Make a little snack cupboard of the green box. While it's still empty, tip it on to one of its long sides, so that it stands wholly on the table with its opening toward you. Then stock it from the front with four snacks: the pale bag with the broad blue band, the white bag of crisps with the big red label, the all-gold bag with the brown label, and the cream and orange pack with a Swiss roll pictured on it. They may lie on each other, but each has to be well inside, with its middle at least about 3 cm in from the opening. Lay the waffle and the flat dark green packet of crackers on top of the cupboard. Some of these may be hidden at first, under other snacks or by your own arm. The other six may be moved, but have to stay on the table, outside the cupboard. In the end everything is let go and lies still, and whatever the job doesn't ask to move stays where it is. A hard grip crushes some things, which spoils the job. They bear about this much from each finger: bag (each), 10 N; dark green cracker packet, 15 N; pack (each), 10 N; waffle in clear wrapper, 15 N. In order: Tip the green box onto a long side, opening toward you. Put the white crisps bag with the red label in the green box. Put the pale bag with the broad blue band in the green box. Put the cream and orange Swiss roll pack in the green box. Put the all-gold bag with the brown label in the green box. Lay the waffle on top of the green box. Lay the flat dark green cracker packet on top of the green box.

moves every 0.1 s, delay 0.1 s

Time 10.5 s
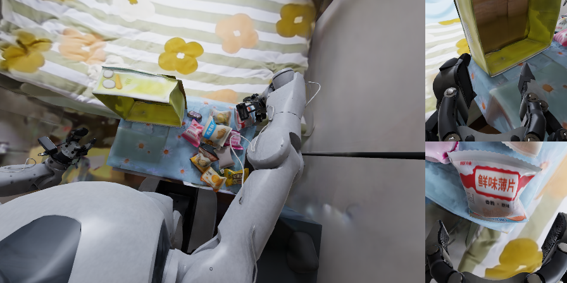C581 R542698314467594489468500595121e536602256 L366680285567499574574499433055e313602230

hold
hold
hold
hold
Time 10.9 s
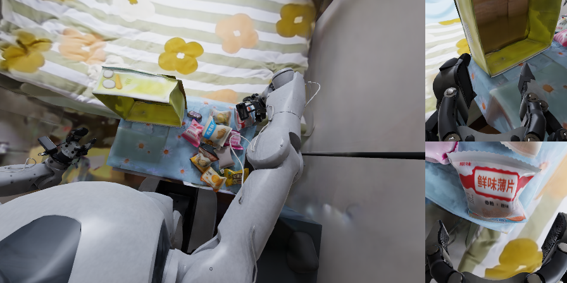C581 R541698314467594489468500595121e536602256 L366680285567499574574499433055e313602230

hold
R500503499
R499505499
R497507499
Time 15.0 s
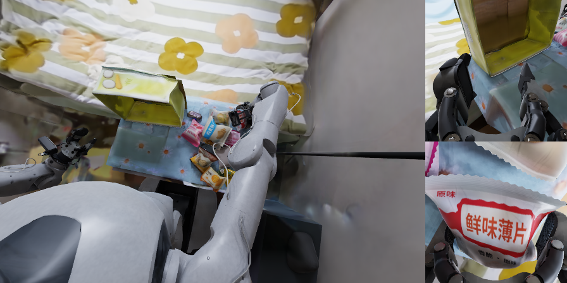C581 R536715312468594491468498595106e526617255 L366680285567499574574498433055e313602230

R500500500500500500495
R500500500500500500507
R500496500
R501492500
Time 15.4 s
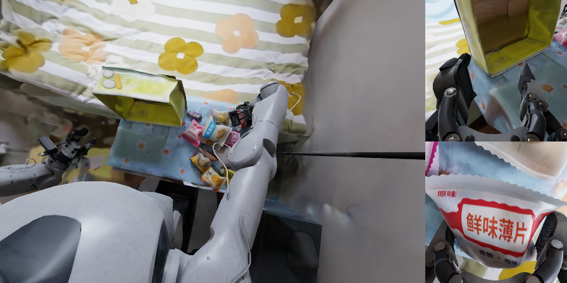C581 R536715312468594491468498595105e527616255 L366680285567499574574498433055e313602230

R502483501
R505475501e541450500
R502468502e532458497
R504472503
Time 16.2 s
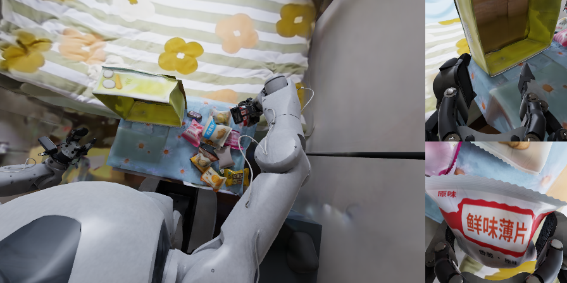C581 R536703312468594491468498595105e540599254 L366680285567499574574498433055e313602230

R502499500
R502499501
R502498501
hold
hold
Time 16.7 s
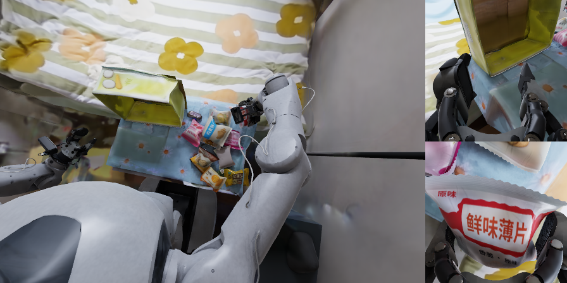C581 R537702312468594491468498595105e540598254 L366680285567499574574498433055e313602230

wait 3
R499491499
R497483498500501501500
R480474491500509503500
R463471482499515505500
R448469475498517508500e534471468
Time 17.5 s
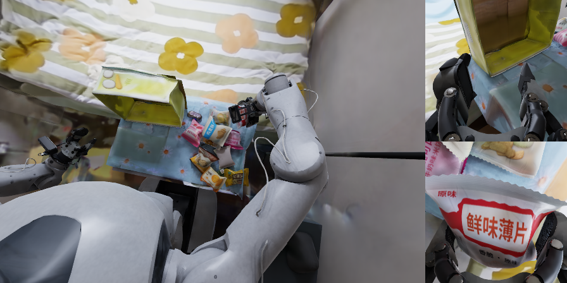C581 R532696309467594493477499597105e547591250 L366680285567499574574498433055e313602230

R446472473498519508500e526474471
R445474469497520507500
R446475468497520507500
R446475469497519507500
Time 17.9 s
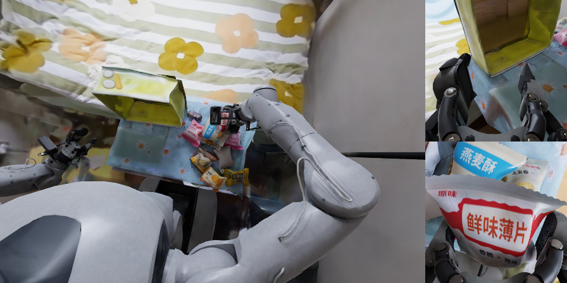C581 R510685298456590501506502600105e558582238 L366680285567499574574498433055e313602230

R447476469497519506500
R446476469497519506500
R445477469497520507500
R442483473497521508500e505511492
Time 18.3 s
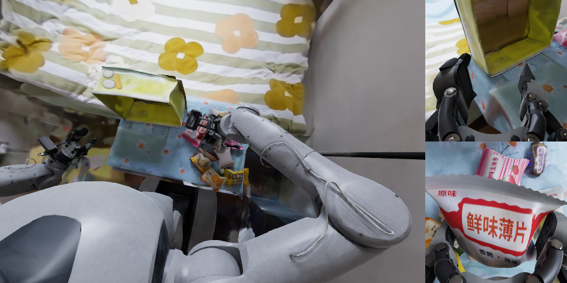C581 R488676287451586512536507593105e562579231 L366680285567499574574498433055e313602230

R440489476497521508500e499518504
R438501480496522508500
R437509485495521508500
R438520492495521508500
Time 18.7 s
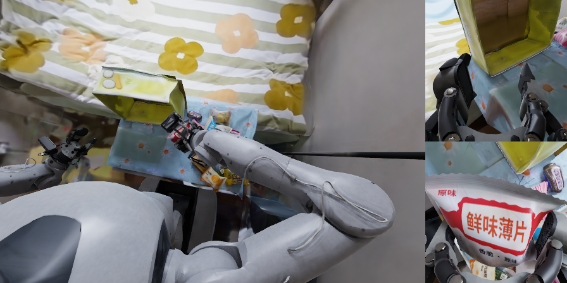C581 R465673281449581528565515574105e560586234 L366680285567499574574498433055e313602230

R438528497495521508500e465559533
R438534500495521508500e458571524
R438536501495522510500
R438536502495522509500
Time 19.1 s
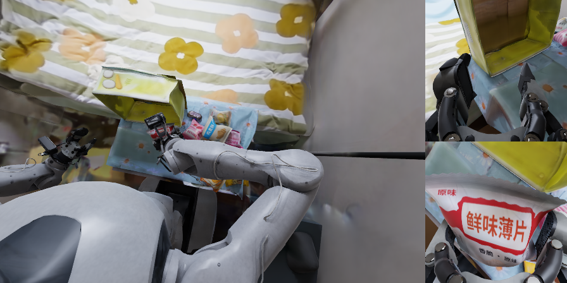C581 R442683283453577543584525548105e546607245 L366680285567499574574498433055e313602230

R439537502494523509500
R439535505494522509500
R441535507494522508500
R451526519496517506500
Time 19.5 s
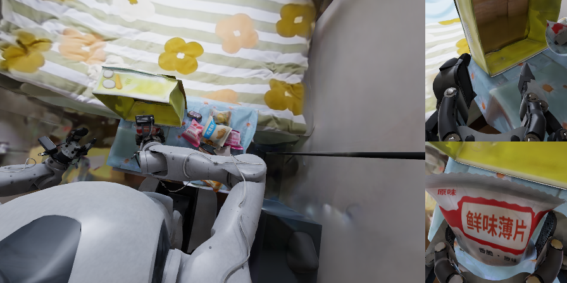C581 R420697288460574554591537516105e523632244 L366680285567499574574498433055e313602230

R460519528496512505500
R475508540498507503500
R483503542
R490499546
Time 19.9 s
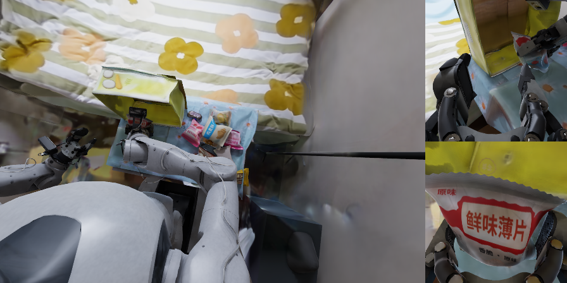C581 R406704301464574556590543501105e503639242 L366680285567499574574498433055e313602230

R491498546
R492498539
R493497532
R495498521
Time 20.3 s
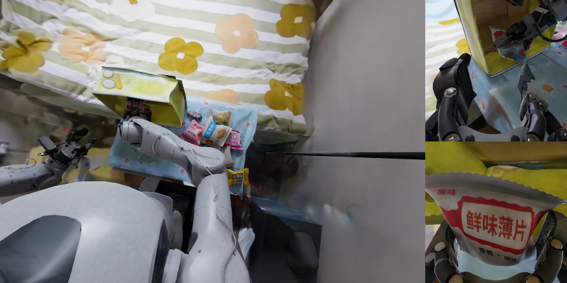C581 R403704318464574557590543501105e494633249 L366680285567499574574498433055e313602230

R496498514
R497500505
R498500501
hold
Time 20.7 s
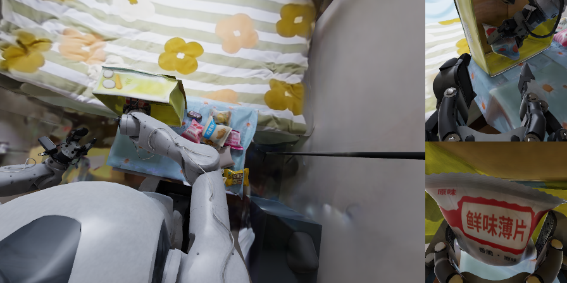C581 R402704323465574557591542501105e490631251 L366680285567499574574498433055e313602230

hold
R499500499
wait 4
R499501500
R499503500
R500505499
R500506498
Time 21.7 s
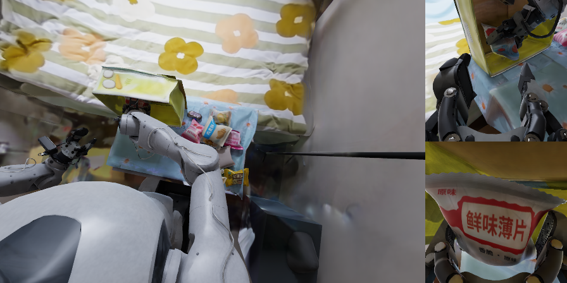C581 R402704323464574557590543501105e490631251 L366680285567499574574498433055e313602230

R500506498
R500505499
R500506499
R500506499
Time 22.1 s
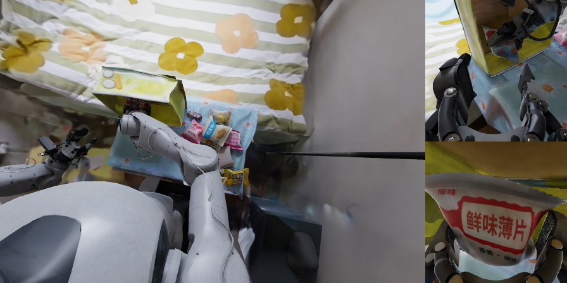C581 R402706323464574556590543500105e489631250 L366680285567499574574498433055e313602230

R500506499
R500500500
R500500500
hold
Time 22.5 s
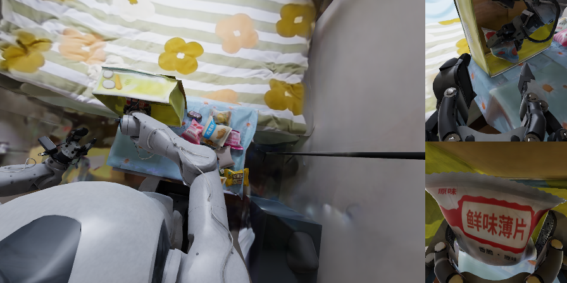C581 R401706323464574557590543501105e488631250 L366680285567499574574498433055e313602230

hold
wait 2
R501501500500500500515
R501501500500500500515
R500500500500500500510
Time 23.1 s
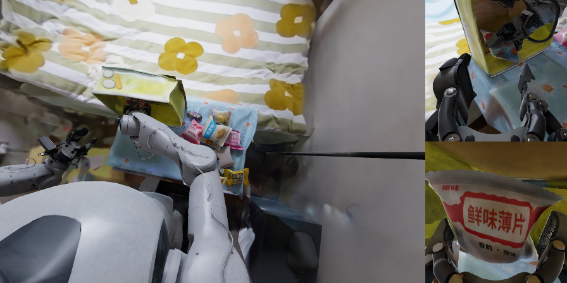C581 R401706323464574557590543501114e488631250 L366680285567499574574498433055e313602230

hold
hold
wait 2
R502498496
R504496492
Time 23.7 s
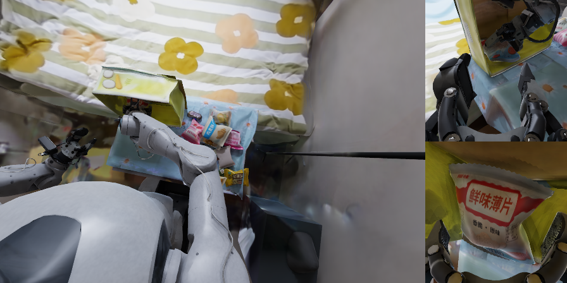C581 R401706323464574556590543501119e489631250 L366680285567499574574498433055e313602230

R507494477
R509494462
R509498449
R509501444
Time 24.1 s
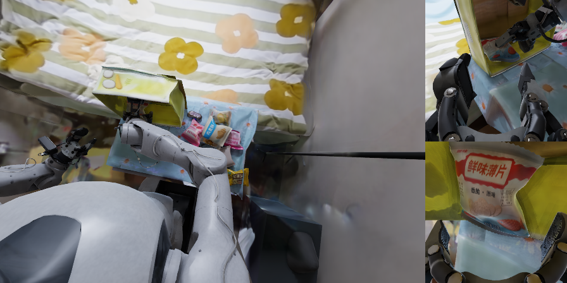C581 R404703312465574557591542501119e498635247 L366680285567499574574498433055e313602230

R515501442499497499500
R520500442499495497500
R537495452499489493500
R548492460498484489500
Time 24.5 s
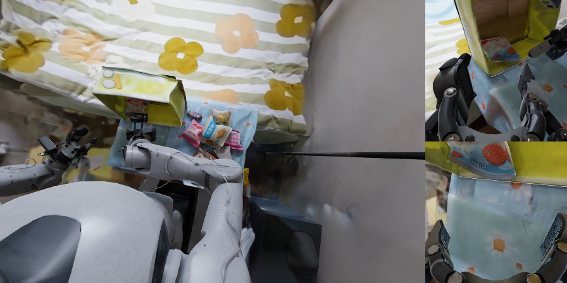C581 R412703289464576554592539506119e511638241 L366680285567499574574498433055e313602230

R561487476500482486500
R564484482502479484500
R567484486501479484500
R567484489501479485500
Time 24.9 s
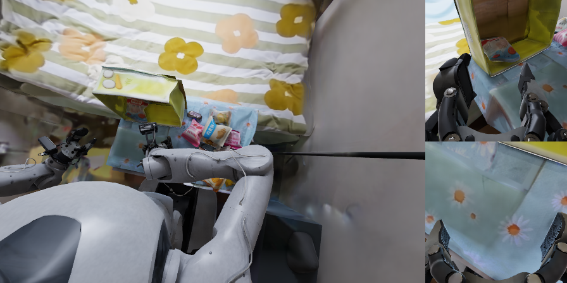C581 R434699276466584542592522532119e530619250 L366680285567499574574498433055e313602230

R569483499501479484500
R569483504501480484500
R569483514502481485500e527438489
R568484517501481485500e524447483
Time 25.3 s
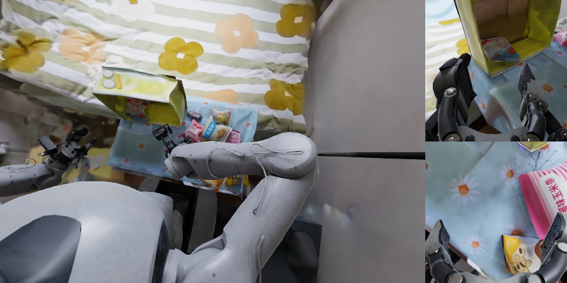C581 R461693274473591532580503560119e543591253 L366680285567499574574498433055e313602230

R567485523501483485500
R566485526501484486500
R565487527501484486500
R564489527501484486500e511477482
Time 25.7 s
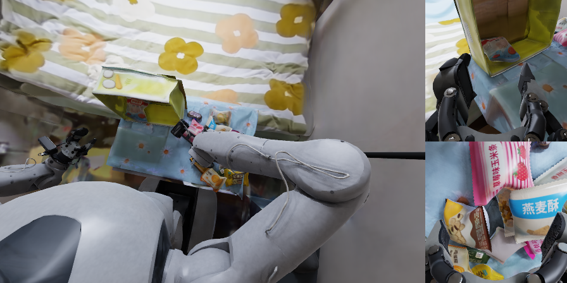C581 R487688281483595525559489580119e550573247 L366680285567499574574498433055e313602230

R546502523501489490500e507495491
R530514519500495494500
R512517508499497498500
R502514504
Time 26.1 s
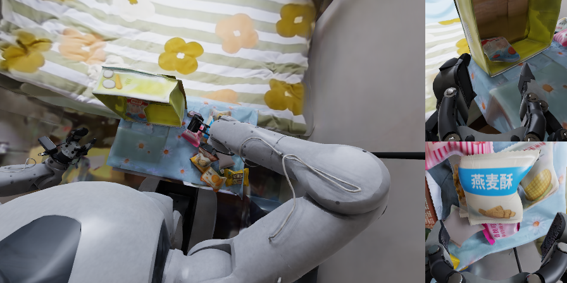C581 R504690290492597524545482588119e551570244 L366680285567499574574498433055e313602230

R498508499
R499503499
hold
hold
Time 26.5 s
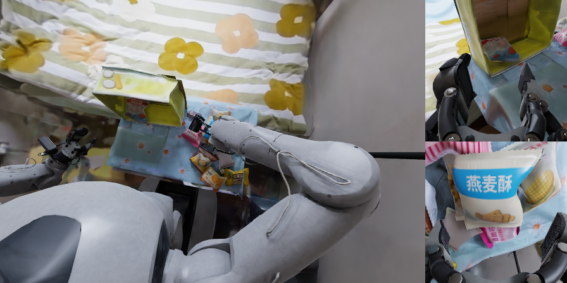C581 R504693291492597524544482588119e551572246 L366680285567499574574498433055e313602230

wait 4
R498503500
R498506501
R497506501
R497506502
R497505502
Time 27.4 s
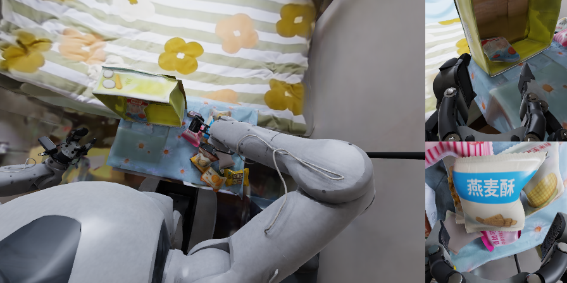C581 R503695291492597523544483588119e550573247 L366680285567499574574498433055e313602230

R498505502
R499505502
R499506502
R499507502
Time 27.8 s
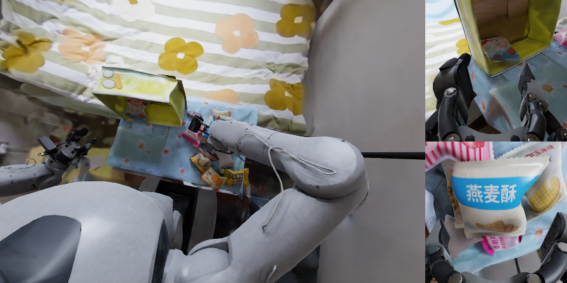C581 R503697291492597523544483588119e549575248 L366680285567499574574498433055e313602230

R499505502
R499505502
R499505502
R499506502
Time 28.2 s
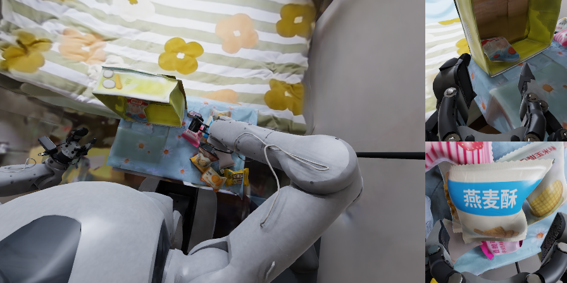C581 R503699292492597523544483588119e548576249 L366680285567499574574498433055e313602230

R499506502
R499505502
R499505502
R498506502
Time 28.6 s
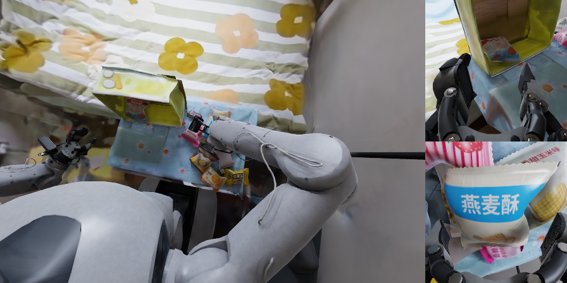C581 R502702292492597523544483588119e547578250 L366680285567499574574498433055e313602230

R498506502
R499506502
R499505502
R499504501
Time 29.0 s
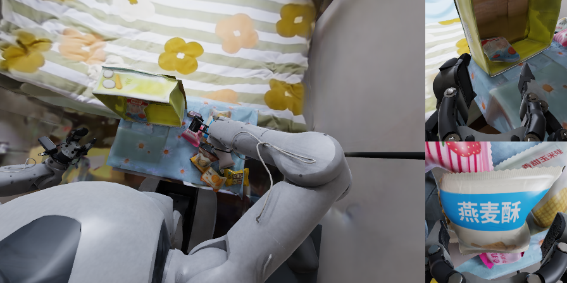C581 R502704293492597523544483588119e546580251 L366680285567499574574498433055e313602230

R499503502
R499503502
R499503501
R499503501
